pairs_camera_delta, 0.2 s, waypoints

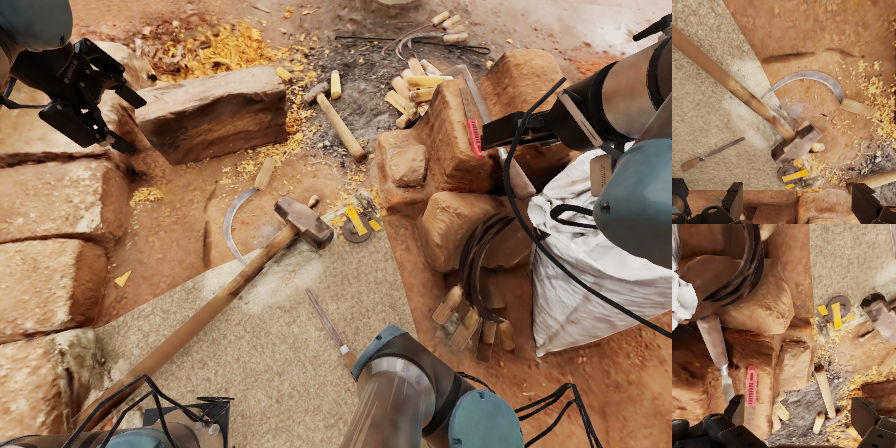R 256 -120 464, -11 -3 99, -99 8 -10, 88. L -310 -150 496, 38 40 83, -7 -88 46, 87. Camera 844, 7 -46 -89

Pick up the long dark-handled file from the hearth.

L: position x=+0 y=-5 z=+5 rotation rx=+0.7 ry=+2.9 rz=+1.9
